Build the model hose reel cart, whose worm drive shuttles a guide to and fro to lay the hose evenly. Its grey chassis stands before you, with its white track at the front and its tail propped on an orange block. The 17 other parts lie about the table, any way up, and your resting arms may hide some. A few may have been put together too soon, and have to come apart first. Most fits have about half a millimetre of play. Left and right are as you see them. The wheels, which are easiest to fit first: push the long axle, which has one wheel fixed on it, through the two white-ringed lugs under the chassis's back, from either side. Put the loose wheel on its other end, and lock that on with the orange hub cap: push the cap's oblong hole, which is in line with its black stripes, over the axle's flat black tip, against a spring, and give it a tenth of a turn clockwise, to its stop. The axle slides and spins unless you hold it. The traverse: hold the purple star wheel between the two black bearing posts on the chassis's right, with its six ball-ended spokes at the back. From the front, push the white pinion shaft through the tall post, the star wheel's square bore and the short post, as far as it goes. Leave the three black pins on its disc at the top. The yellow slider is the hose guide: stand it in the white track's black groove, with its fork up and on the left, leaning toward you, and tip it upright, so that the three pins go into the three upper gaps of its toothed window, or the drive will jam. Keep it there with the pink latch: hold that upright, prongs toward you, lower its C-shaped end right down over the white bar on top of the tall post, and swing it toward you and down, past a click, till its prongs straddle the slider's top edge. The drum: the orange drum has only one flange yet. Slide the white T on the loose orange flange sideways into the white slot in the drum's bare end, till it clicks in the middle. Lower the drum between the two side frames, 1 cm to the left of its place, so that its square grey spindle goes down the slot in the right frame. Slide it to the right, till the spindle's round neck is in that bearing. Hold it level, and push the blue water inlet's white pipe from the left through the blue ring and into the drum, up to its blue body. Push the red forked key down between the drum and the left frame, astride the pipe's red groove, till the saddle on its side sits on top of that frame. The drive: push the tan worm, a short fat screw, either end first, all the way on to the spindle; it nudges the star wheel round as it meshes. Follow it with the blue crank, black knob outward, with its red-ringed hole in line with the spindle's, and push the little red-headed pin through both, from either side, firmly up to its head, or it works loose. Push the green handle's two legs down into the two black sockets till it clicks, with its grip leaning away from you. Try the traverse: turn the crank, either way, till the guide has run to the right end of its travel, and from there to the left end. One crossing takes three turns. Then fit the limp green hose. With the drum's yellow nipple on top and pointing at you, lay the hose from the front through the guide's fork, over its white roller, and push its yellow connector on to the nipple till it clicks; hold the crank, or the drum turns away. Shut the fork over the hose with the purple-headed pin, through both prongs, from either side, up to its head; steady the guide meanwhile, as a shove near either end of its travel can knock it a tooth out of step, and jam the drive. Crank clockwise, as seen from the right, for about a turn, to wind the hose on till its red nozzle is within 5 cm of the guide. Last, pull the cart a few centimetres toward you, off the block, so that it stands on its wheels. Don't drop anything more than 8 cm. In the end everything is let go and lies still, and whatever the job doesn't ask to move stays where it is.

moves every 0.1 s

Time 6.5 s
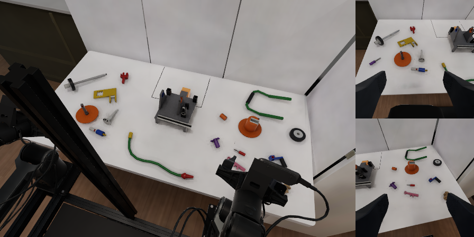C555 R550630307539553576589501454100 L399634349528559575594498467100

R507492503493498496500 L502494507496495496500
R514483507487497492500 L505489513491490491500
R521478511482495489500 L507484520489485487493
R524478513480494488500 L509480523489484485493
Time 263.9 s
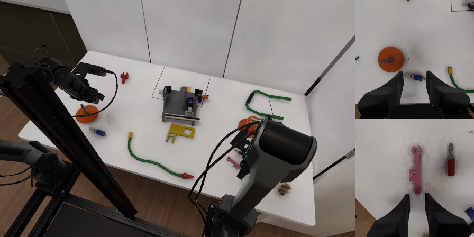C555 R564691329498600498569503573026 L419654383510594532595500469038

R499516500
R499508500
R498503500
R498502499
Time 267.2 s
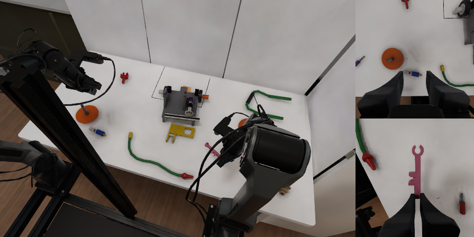C555 R539680336471596501564519575009 L421641382512594531595498469038

R455490511501498515491 L527493486496497491500
R455490511501498515491 L534500483495496489500
R456491511500498515491 L539505482494496488500
R455491511500498515491 L541508482493496487495
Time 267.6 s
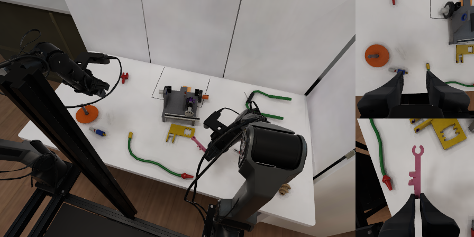C555 R525676340457590502559527576009 L431641377522594527595486473037

R454491511500498515491 L542511481493496487495
R455491510500498515491 L541511481493495487500
R455490510500498515491 L542510481493495486500
R455490511500498515491 L542510482492495486500
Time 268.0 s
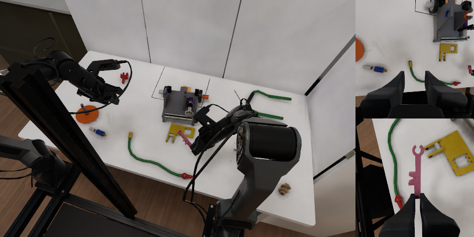C555 R511673344444582502554535577009 L444645372533592521593471479034

R456490511500498515491 L542510482493496486500
R455490510500498515491 L542510482493496487494
R455490510500498515491 L542510482493496487494
R458490509501498514491 L539509483493496488500
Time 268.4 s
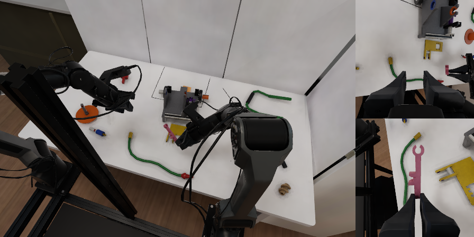C555 R497670348432573501547542578009 L458649366545588515589457486029

R470493507500499511491 L528505487495497491500
R475494506500499509491 L524504489496497492500
R477495505500499508491 L521504490497498493500
R478496504500499507491 L520504490497498493500
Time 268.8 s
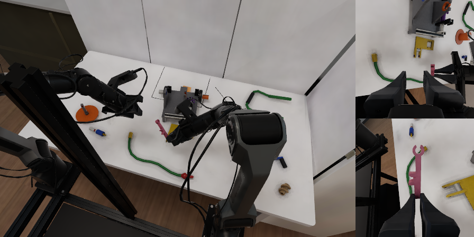C555 R489668350425566502543546578009 L465651363552584513585449491029

R480496503500498507492 L517503491497498494500
R483497502500499506492 L515502493497499495500
R486498502500499505492 L513502494498499496500
R487498501500499504492 L511501494498499496500
